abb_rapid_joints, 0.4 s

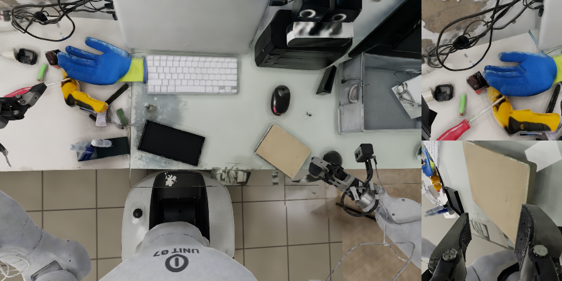R joints -77 25 20 -104 74 -43 34, 257 -416 51, 56 64 -53, -35 -39 -85, 42. L joints 83 -85 -122 -128 51 -33 -64, 456 334 220, 92 -27 -27, -29 -96 -2, 120. Camera 302 -6 724, 3 -13 -99, 0 -99 13
T_ROB_R: MoveAbsJ [-77.1,25.0,20.0,-104.0,74.1,-43.1,33.9], vmax, fine, tool0;
T_ROB_R: g_MoveTo 42.0;
T_ROB_L: MoveAbsJ [83.3,-84.8,-121.8,-128.1,51.3,-33.2,-63.5], vmax, fine, tool0;
T_ROB_L: g_MoveTo 120.2;

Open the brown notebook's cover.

T_ROB_R: MoveAbsJ [-75.4,22.9,18.4,-103.3,72.3,-42.3,32.5], vmax, fine, tool0;
T_ROB_R: g_MoveTo 35.6;
